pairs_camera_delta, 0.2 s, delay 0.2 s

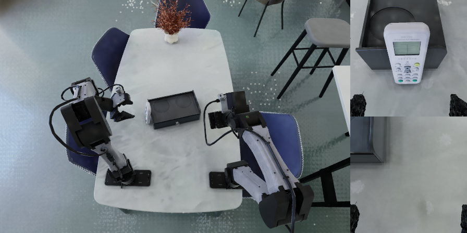R 198 3 828, -11 -5 99, 98 -20 10, 91. L -204 -32 878, 77 16 62, 21 85 -48, 74. Camera 871, -1 -50 -87

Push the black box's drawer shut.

done
